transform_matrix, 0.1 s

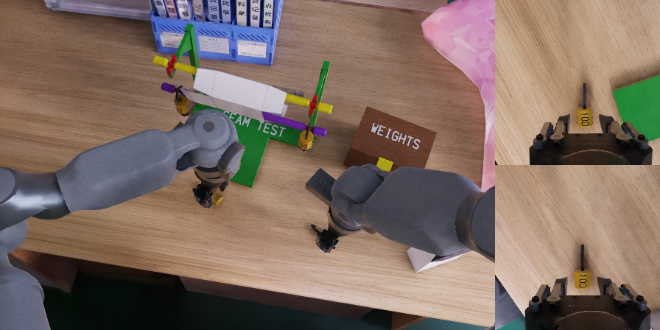R 430 -110 20, 2 3 -100, 87 -50 0, 43. L 471 150 20, 1 3 -100, 91 -42 0, 44. Camera 92 -6 1163, 38 8 -92, 21 -98 0
right matrix: 0.496 0.868 0.023 0.430 0.867 -0.497 0.032 -0.110 0.039 0.004 -0.999 0.020; gripper: 0.043
left matrix: 0.416 0.909 0.014 0.471 0.908 -0.417 0.032 0.150 0.035 0.000 -0.999 0.020; gripper: 0.044

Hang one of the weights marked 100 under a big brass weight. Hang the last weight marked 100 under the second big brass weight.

right matrix: 0.497 0.868 0.015 0.430 0.867 -0.497 0.031 -0.110 0.035 -0.002 -0.999 0.019; gripper: 0.035
left matrix: 0.410 0.912 0.014 0.470 0.911 -0.410 0.032 0.150 0.035 0.000 -0.999 0.020; gripper: 0.035
